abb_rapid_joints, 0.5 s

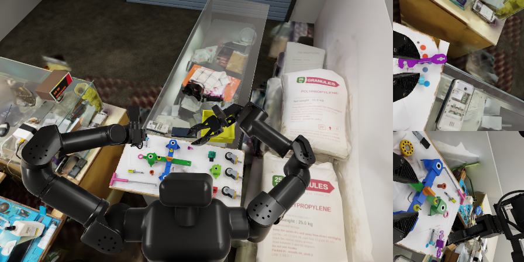R joints -81 -50 81 -94 -57 5 69, 415 -20 139, -32 84 -43, 92 38 6, 44. L joints -147 52 -149 -127 158 10 56, 463 245 81, 47 12 -87, 12 -99 -7, 20. Camera -159 -7 1091, 55 -3 -84, -2 -100 3
T_ROB_R: MoveAbsJ [-81.1,-50.1,81.0,-94.4,-56.6,5.2,69.1], vmax, fine, tool0;
T_ROB_R: g_MoveTo 44.0;
T_ROB_L: MoveAbsJ [-147.1,51.6,-148.9,-127.2,157.6,9.8,56.3], vmax, fine, tool0;
T_ROB_L: g_MoveTo 20.2;

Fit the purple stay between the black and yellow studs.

T_ROB_R: g_MoveTo 44.7;
T_ROB_L: MoveAbsJ [-145.7,54.6,-150.1,-129.0,156.7,2.8,57.0], vmax, fine, tool0;
T_ROB_L: g_MoveTo 21.5;
